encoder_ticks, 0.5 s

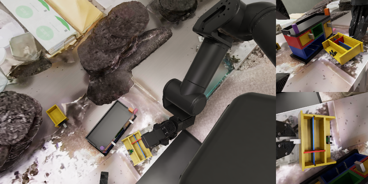R joints -67 -36 127 -119 -73 28 -31, 194 -27 41, 11 39 -92, 95 -30 -1, 10. L joints -86 48 -179 -132 -14 58 51, 228 197 129, 59 -59 -56, -25 52 -82, 108. Camera 178 68 946, 22 -23 -95, -72 -69 0
1283,1636,3491,700,1219,2363,1690,10,1065,2589,10,550,1886,2703,2623,108

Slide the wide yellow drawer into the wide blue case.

1423,1674,3404,689,1058,2280,1410,0,1065,2589,10,550,1886,2703,2623,108
